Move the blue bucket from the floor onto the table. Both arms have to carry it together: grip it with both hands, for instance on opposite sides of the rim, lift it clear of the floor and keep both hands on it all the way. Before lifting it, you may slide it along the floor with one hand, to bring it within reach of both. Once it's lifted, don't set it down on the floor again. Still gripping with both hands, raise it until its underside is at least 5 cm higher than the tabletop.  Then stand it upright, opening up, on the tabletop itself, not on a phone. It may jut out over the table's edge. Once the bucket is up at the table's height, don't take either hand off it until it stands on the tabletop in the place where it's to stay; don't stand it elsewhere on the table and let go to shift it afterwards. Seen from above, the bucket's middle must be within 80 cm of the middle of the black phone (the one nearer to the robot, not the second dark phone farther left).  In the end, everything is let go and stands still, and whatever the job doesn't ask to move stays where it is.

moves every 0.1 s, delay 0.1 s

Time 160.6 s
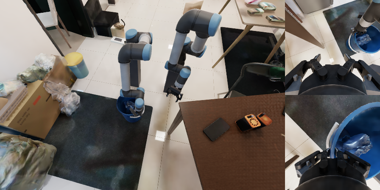C559 R487820389492599511437487577013 L565760396476592469418498558085

R511505483502500502490 L496517492499498502500
R512506483503500503490 L496518491498498502500
R513507482503500503490 L495519491498498502500
R511506484503500503490 L496517492498498502500
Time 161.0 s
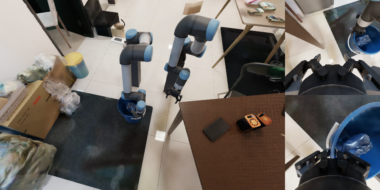C559 R490821386490599512437484576013 L564764395475592468417497556085

R508504488 L496517492498498502500
R504502491 L495518492498498502500
R502501494500500501540 L495519491498498502500
R500500496500500500540 L494521491498497502500
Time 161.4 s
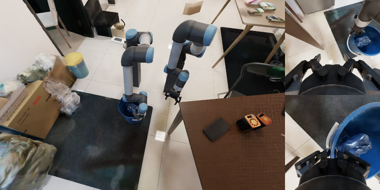C559 R492823383489598514438482576013 L563768393474591467417497555085

R500499497500500500540 L493522490498497502500
R499499498500500500540 L493521491498497502500
R500493497500500500540 L493520491498498502500
R500487497500500500540 L492520492498498503500
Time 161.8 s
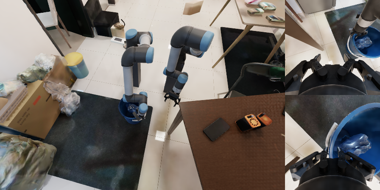C559 R492823383488598514438481576040 L562774391474590465415496553085

R501482497500500500538 L492520492497498503500
R502477496500500500532 L491520492497498503500
R502475497500500500529 L491520492497498502500
R502474497500500500518 L490520492498498502500
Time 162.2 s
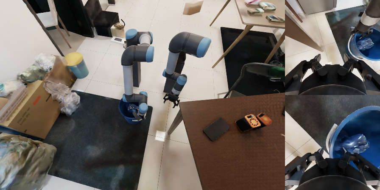C559 R492819382488598515438481576073 L560779389472589463415495552085

R502478498500500500505 L492517494498498502500
R500478499498499500500 L491517494498498502500
R498478501496498501500 L491517494498498502500
R498482501496498501500 L493513495
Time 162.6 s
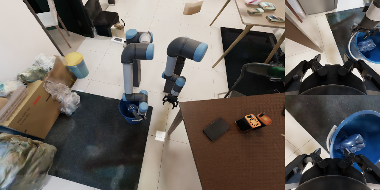C559 R492814381488598514438482576085 L559783388472588461414495550085

R495482503495497501500 L492514495498498502500
R493482504494497501500 L491515495498498502500
R493485504495497501500 L492512495
R490486506494497501500 L491514495498498502500
